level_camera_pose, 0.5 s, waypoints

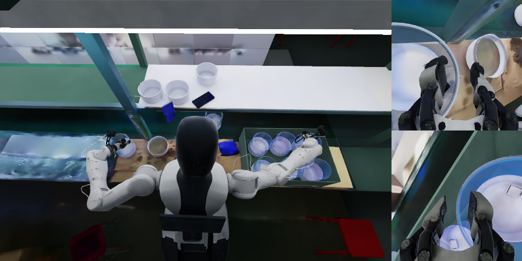R 823 1140 600, 39 57 72, 56 47 -68, 35. L -541 1157 550, 45 57 68, 87 -44 -21, 35. Camera 1356, -1 87 49, 100 1 0
R706785400539557572556547432035 L365789387545557568587456479035

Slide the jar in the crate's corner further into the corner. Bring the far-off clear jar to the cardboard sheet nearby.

R706785400539557572556547432000 L365789388545557569587456479000
